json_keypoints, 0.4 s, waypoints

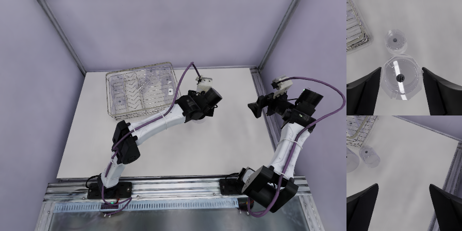R 298 -365 280, 85 41 -34, 44 -90 0, 90. L 326 -128 205, 75 -20 -64, -24 -97 2, 68. Camera -156 -6 947, 51 1 -86, -3 -100 -2
{"right": {"points": [196.7, -414.7, 320.4, 274.0, -316.0, 279.3, 322.3, -414.6, 279.8]}, "left": {"points": [236.2, -104.2, 281.0, 315.3, -170.4, 205.5, 336.2, -85.1, 203.7]}}

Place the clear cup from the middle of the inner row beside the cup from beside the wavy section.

{"right": {"points": [196.9, -414.2, 320.8, 274.1, -315.6, 279.4, 322.1, -414.4, 279.1]}, "left": {"points": [240.3, -112.8, 262.9, 323.8, -157.7, 185.6, 334.8, -111.4, 185.3]}}
